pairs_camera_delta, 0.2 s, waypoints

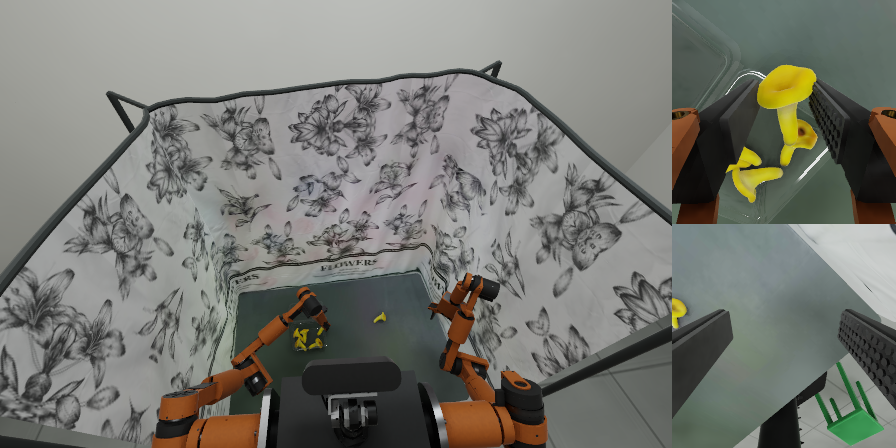R 422 403 1145, 1 69 73, 74 49 -47, 73. L -58 462 1301, 19 63 75, 71 44 -55, 37. Camera 1347, -2 -67 -74

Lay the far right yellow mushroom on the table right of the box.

R: position x=+0 y=+0 z=+0 | L: position x=+47 y=-16 z=+14 rotation rx=+2.6 ry=+1.8 rz=+1.7 grip=-4
